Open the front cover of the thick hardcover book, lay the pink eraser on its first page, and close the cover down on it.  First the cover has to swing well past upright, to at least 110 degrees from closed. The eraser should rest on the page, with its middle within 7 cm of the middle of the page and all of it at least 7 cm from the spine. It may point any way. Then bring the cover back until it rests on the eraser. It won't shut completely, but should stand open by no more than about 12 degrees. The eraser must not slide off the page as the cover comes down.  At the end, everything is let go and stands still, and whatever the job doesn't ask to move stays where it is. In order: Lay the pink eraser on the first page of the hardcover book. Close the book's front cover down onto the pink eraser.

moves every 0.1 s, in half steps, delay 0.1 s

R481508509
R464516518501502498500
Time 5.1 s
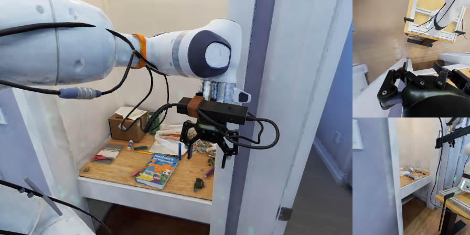C526 R520589356490598481407498538088e434522294

R429530538504502498495
R401542555506504497495
R374554573508506493490
R362564582510508492495
R358572589511508493490
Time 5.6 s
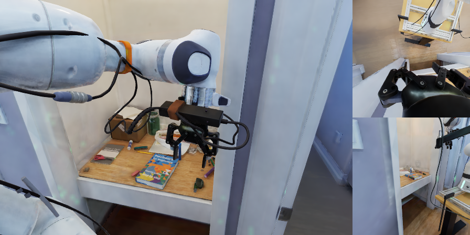C526 R506595365490598481408497538079e431523293

R359576591511510493495
R367580594511510493491
R374582598511510493500
R380584602511510493491
R386584607510510494495
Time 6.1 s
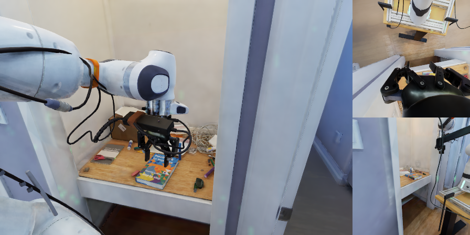C526 R481609384493599486409499541067e428523291

R392588613507510495491
R398592619506510497495
R406596626506510497491
R410598630506510497495
R415600633505510499491
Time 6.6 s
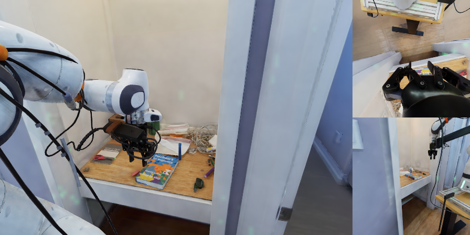C526 R461625404497600492410501544055e432521301

R418600640504510500495
R425600648506510501495
R432604652504510500500
R444610655505510499500
R449614658504510498500
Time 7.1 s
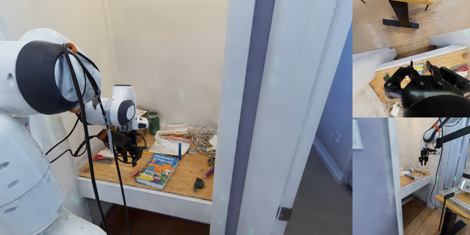C526 R447643427498600497412500548047e439521325

R460620660504508498500
R467624659505508499500
R480622653504508500500
R492618641502506501500
R506602621
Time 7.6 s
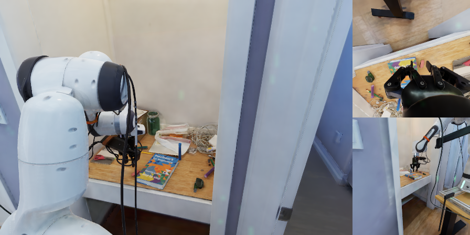C526 R440664452500600500414500551047e449532353

R512588607
R512566583
R511546564
R507526543
R504512528
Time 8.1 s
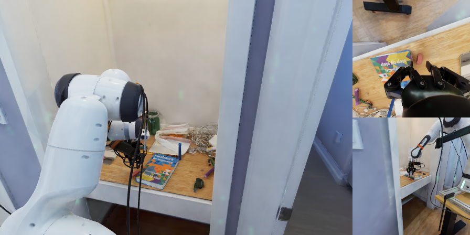C526 R442678466498600500415499552047e453544370

R504504516
R505500512
R503500506
hold
hold
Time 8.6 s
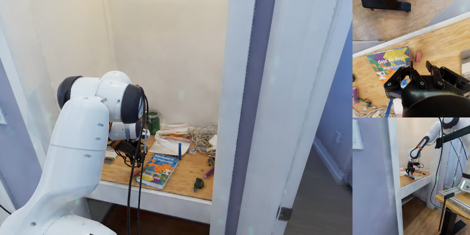C526 R442679469500600501415499553047e453546371

R502502497
R502500497
hold
hold
hold
